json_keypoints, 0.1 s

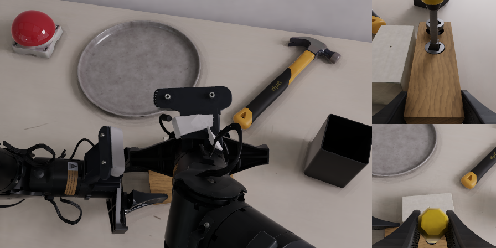R 338 -23 174, 69 12 -71, 19 -98 2, 24. L 312 41 43, 30 -83 -48, -94 -34 1, 48. Camera 92 -52 632, 50 9 -86, 19 -98 0
{"right": {"points": [255.0, -37.8, 259.4, 333.8, -1.6, 173.6, 342.3, -44.6, 174.5]}, "left": {"points": [276.7, 140.0, 100.9, 280.3, 29.1, 43.7, 344.4, 52.7, 42.8]}}

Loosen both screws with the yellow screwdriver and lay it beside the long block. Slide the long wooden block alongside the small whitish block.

{"right": {"points": [265.1, -65.4, 259.7, 331.6, -13.4, 173.8, 342.3, -30.3, 174.2]}, "left": {"points": [276.7, 140.0, 101.0, 300.6, 36.7, 43.4, 324.1, 45.3, 43.1]}}
